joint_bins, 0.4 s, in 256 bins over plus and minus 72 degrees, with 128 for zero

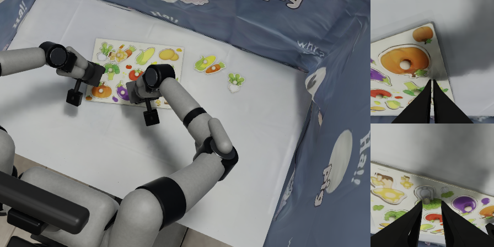R joints -47 17 -66 -85 -89 -57 -40, 416 41 28, 17 15 -97, -59 80 2, 30. L joints -52 57 -75 -97 -74 -33 -35, 411 217 23, 24 -2 -97, 2 100 -1, 3. Camera 22 -247 1278, 27 10 -96, 37 -93 1

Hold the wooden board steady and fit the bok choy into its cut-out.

128 128 128 127 128 129 129 87 128 128 128 128 128 129 128 12
